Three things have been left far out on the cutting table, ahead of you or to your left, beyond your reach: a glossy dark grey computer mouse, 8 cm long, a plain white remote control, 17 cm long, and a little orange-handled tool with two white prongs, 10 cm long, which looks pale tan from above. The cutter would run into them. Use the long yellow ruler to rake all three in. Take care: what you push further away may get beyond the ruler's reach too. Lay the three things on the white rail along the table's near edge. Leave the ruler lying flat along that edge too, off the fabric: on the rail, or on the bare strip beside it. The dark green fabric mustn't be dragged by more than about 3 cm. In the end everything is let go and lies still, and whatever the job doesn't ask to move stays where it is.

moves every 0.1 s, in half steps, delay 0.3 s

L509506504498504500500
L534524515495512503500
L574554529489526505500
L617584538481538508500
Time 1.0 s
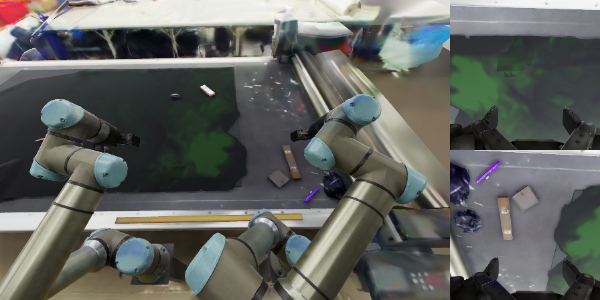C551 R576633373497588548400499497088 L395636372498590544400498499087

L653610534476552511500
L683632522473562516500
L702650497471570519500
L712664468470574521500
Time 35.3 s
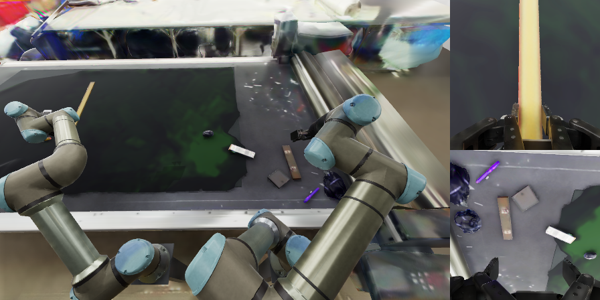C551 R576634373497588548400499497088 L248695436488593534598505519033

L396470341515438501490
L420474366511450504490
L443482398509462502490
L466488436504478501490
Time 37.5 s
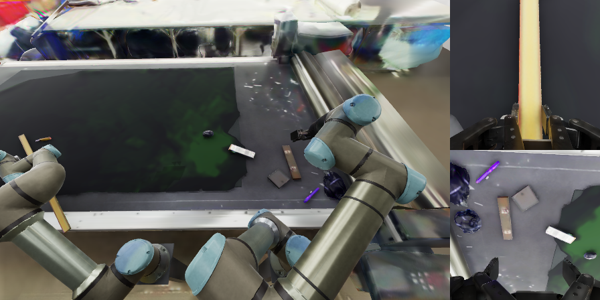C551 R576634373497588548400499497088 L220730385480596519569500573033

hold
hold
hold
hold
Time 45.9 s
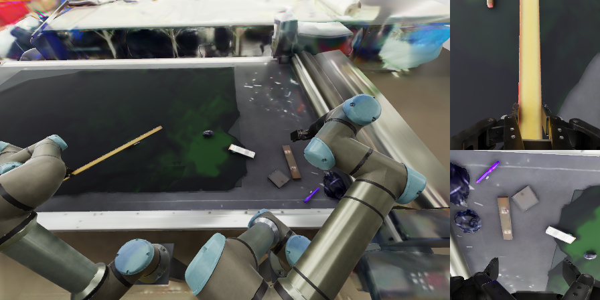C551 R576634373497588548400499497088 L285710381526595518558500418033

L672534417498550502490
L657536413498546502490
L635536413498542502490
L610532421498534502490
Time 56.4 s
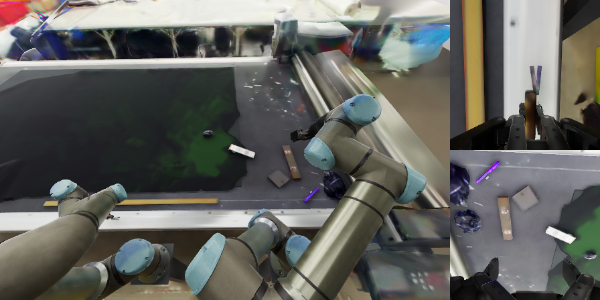C551 R576634373497588548400499497088 L341728328500600499500499400016

L500514500
L500540500
L500552498
L500536498
L500512500
hold
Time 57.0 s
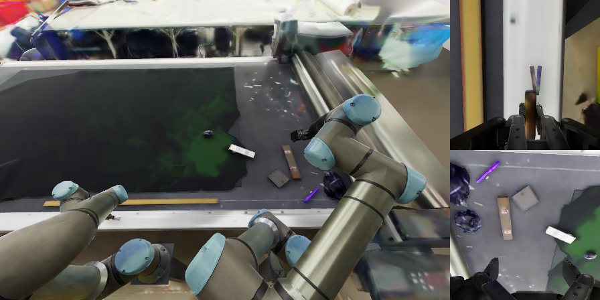C551 R576634373497588548400499497088 L341732328500600500500500400016

hold
hold
L500500500500500500524
L500502500500500500524
L500500500500500500524
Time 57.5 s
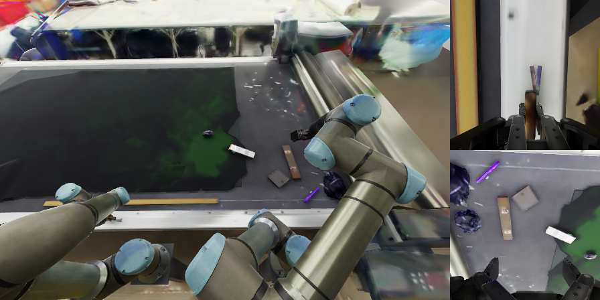C551 R576634373497588548400499497088 L341735328500600500500500400016

L500500500500500500514
L500474500
L500448500
L499410513502500500540
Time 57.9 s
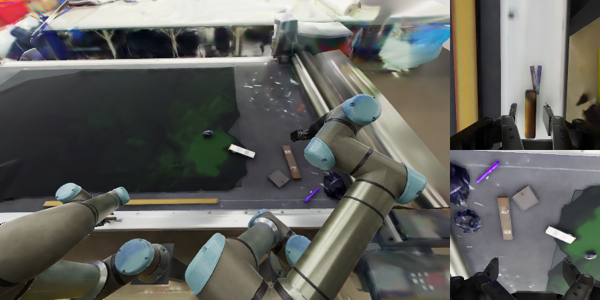C551 R576634373497588548400499497088 L341735328500600500500500400039

L499394525502500500540
L499384553502500500540
L499392572500500500532
L500432555500500500519
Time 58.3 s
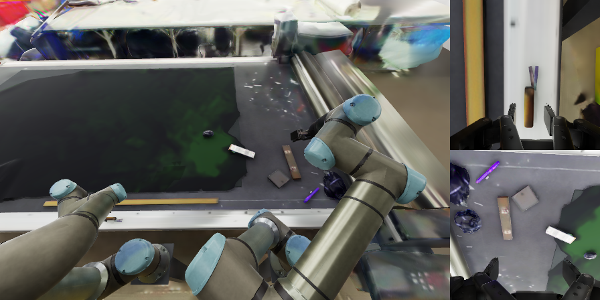C551 R576634373497588548400499497088 L341725328500600500500500400048

L499472525500500500506
hold
hold
hold
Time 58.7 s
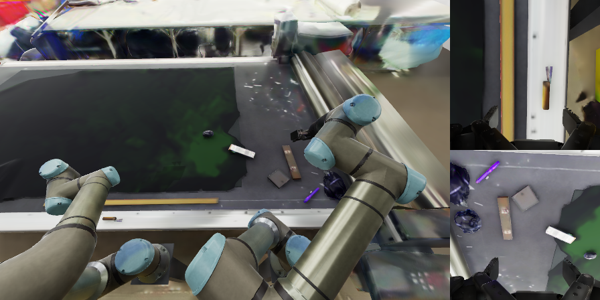C551 R576634373497588548400499497088 L341709338500600500500500400087

hold
L500498508
L499490533
L501478571
L504470614
L512464651
L525462683
L544462710
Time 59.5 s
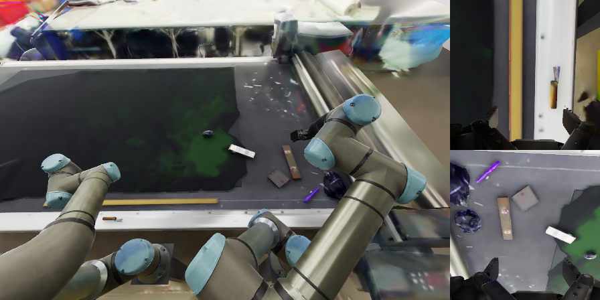C551 R576634373497588548400499497088 L341706346500600500500500400087

L569466731
L595474748
L627484753
L657496750
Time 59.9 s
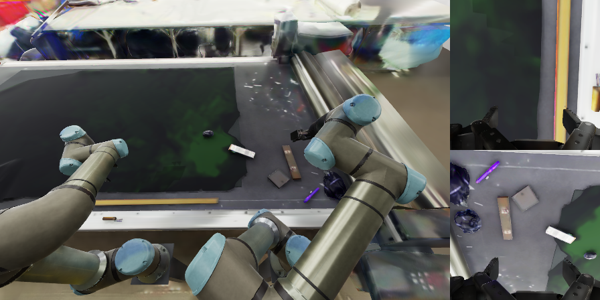C551 R576634373497588548400499497088 L346700379500600500500500400087

L685506740
L710518724
L730530700
L742540672
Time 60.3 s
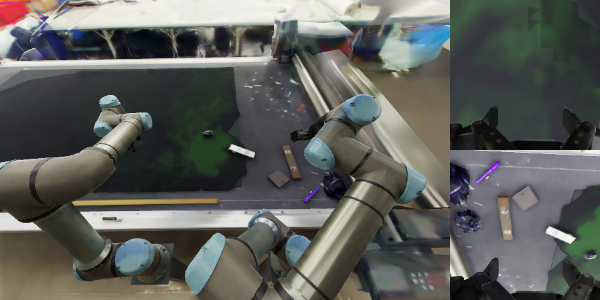C551 R576634373497588548400499497088 L370697424500600500500500400087

L744546641
L737548612
L721550583
L695548560
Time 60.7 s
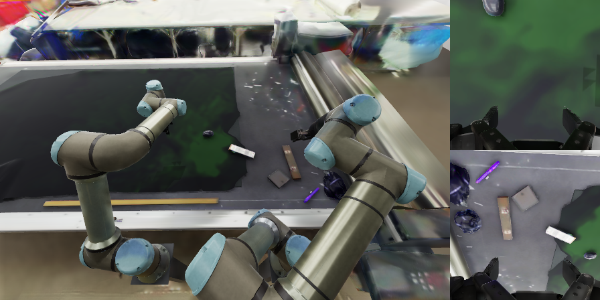C551 R576634373497588548400499497088 L411702460500600500500500400087

L662542540
L622532525
L576520512
L533510503
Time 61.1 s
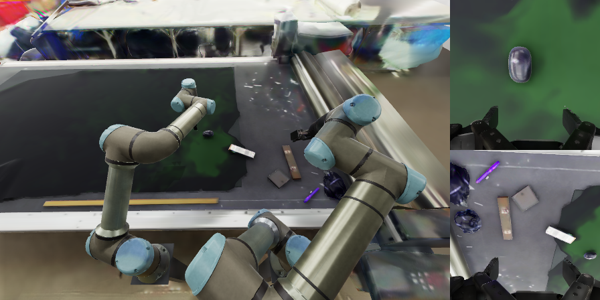C551 R576634373497588548400499497088 L449710475500600500500500400087

L508504500
hold
hold
hold
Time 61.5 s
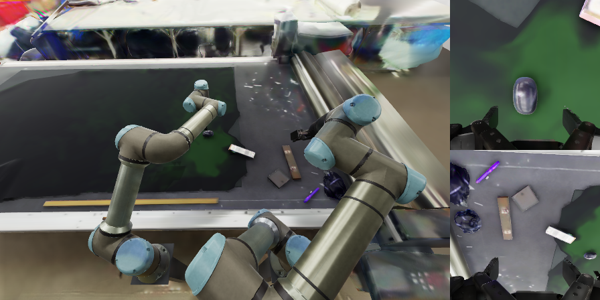C551 R576634373497588548400499497088 L462714477500600500500500400087

L503546505500502500500
L508626510500508500500
L510662508500512500500
L507608503500508500500
L502534500
hold
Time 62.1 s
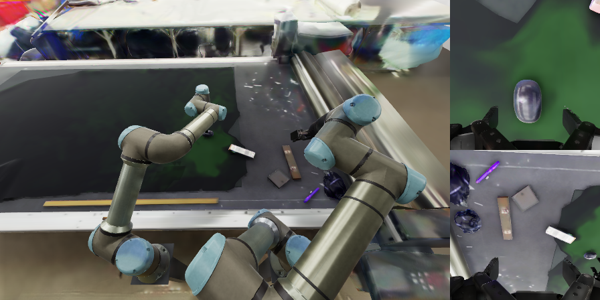C551 R576634373497588548400499497088 L463726478500600500498500400087

hold
hold
L500500500500500500460
L500500500500500500460
L500500500500500500460
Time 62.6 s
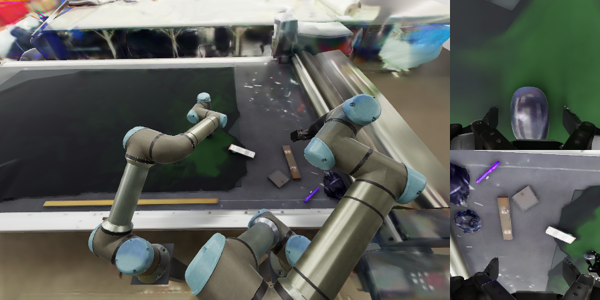C551 R576634373497588548400499497088 L463735478500600500496500400087

L500500500500500500460
L500500500500500500460
L500500500500500500460
L500500500500500500460
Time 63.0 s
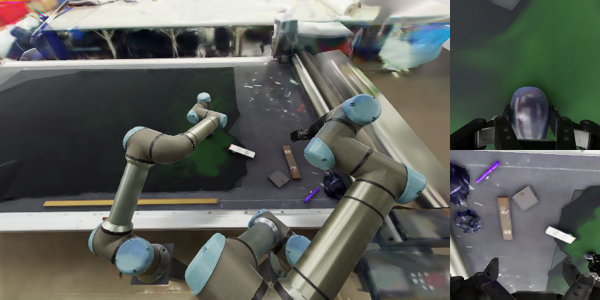C551 R576634373497588548400499497088 L463735478500600500496500400050

L500500500500500500460
L500484500
L500470500
L479436478
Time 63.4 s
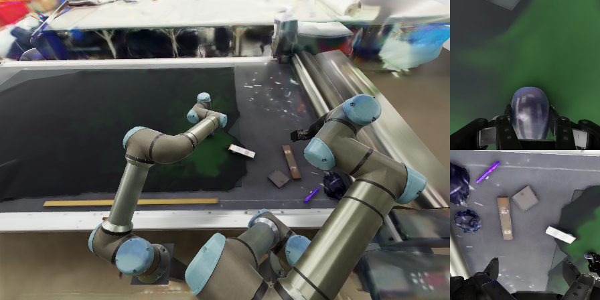C551 R576634373497588548400499497088 L463735478500600500496500400049

L457410460
L459430464
L481466486
L500496500
hold
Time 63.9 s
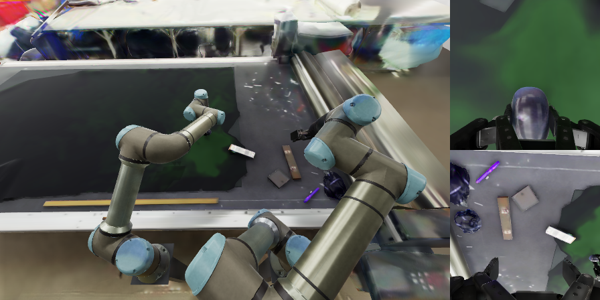C551 R576634373497588548400499497088 L459725474500600500496500400049

L500496502
L500496502
L500496502
L500496502
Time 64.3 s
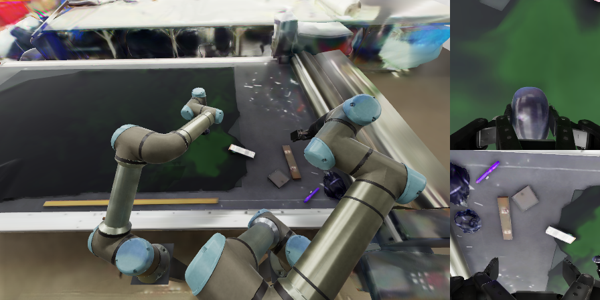C551 R576634373497588548400499497088 L458723473500600500496500400049

L500496502
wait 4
L484500499
L434498498
L361498493
L285498479
